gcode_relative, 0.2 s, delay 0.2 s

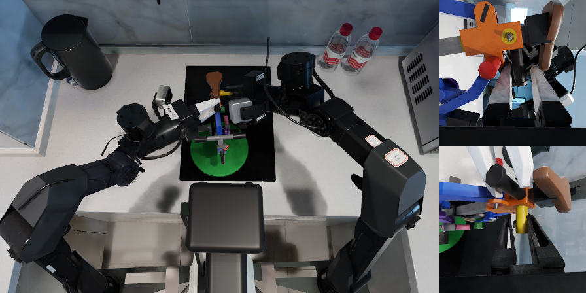R 414 -50 322, 43 79 -44, 68 5 74, 12. L 376 -13 334, 44 -90 1, 6 3 100, 18. Camera 74 -20 929, 32 0 -95, -4 -100 -1

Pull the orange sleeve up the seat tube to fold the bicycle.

T1 G91 G1 X0.0 Y0.0 Z0.0 A0.0 B0.0 C0.0 S0.0
T2 G91 G1 X-3.2 Y18.6 Z3.2 A0.0 B0.0 C0.0 S16.8
